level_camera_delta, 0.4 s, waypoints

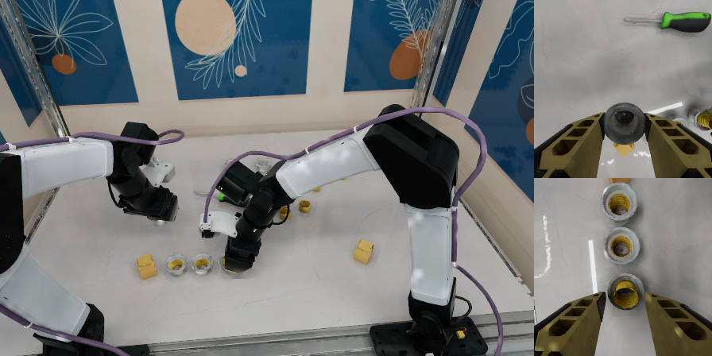R -78 634 498, -43 90 0, 0 0 100, 48. L -246 577 570, 8 93 35, 97 0 -22, 47. Camera 676, 0 64 77, 100 0 0

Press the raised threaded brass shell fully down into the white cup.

R501500501500500500474 L500500500500500500496
